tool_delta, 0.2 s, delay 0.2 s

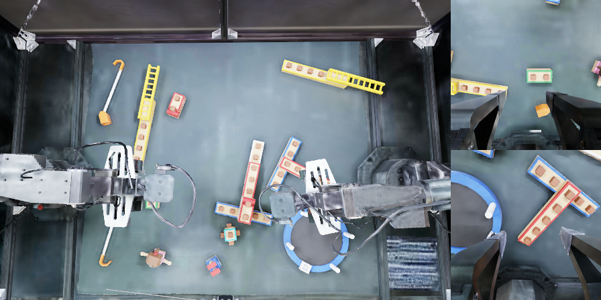R 186 706 -21, -9 100 4, -16 -5 99, 57. L -189 649 -3, 17 99 0, -1 1 -100, 43. Camera 853, -1 99 11, 100 1 0

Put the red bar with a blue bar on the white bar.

R455503529498500535503 L500500500500500500501
